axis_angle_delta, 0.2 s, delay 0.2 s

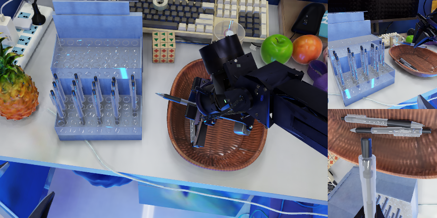R 397 -93 134, 47 29 -83, -87 27 -40, 9. L 216 185 185, 83 -55 -2, -55 -83 -1, 88. Camera -3 -1 724, 55 -5 -83, -4 -100 4

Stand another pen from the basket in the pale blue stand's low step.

right position: 0.2 2.6 0.9; rotation: -0.41 -0.68 0.61 20.0; gripper: 0.0
left position: 0.0 0.0 0.0; rotation: 0.49 -0.87 0.01 0.1
